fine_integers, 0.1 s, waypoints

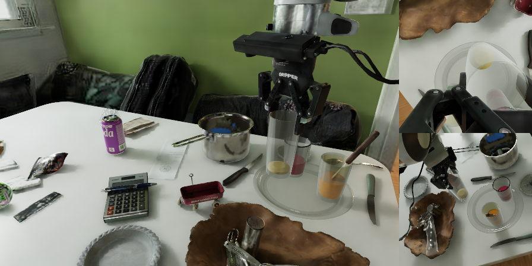R 496 129 213, 1 2 -100, 100 -7 1, 64. Camera 229 557 428, 71 -56 -43, -63 -78 -3
49602,12907,21264,-22887,-21348,-339,6421

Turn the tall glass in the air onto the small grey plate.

51637,17553,21814,-23186,-21293,72,2419
